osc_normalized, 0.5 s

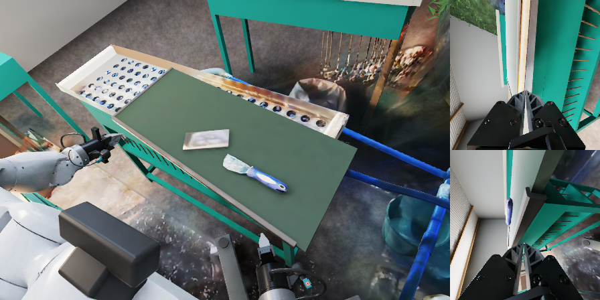R 253 -24 55, 75 58 -30, -24 -19 -95, 0. L 381 619 63, 93 -4 -37, -37 2 -93, 0. Camera 66 -187 744, 45 44 -78, 47 -85 -21

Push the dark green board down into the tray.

[0.017, 0.001, 0.009, -0.002, -0.001, 0.000, 1.00, 0.015, -0.007, 0.008, -0.002, 0.000, -0.002, 1.00]
